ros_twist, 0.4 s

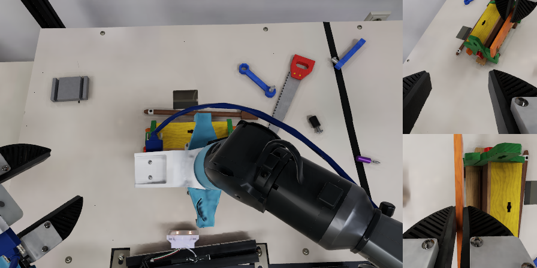R 216 -15 126, 19 26 -95, 98 -1 20, 7. L 185 167 225, 60 -48 -64, -78 -51 -36, 66. Camera 105 -31 619, 34 -1 -94, -3 -100 0

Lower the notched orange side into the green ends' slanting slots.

right_twist: {linear: {x: 0.003, y: 0.003, z: -0.019}, angular: {x: 0.02, y: 0.00, z: 0.00}}
right_gripper: {position: 0.000}
left_twist: {linear: {x: -0.001, y: -0.001, z: -0.002}, angular: {x: 0.00, y: 0.00, z: 0.00}}
left_gripper: {position: 0.065}
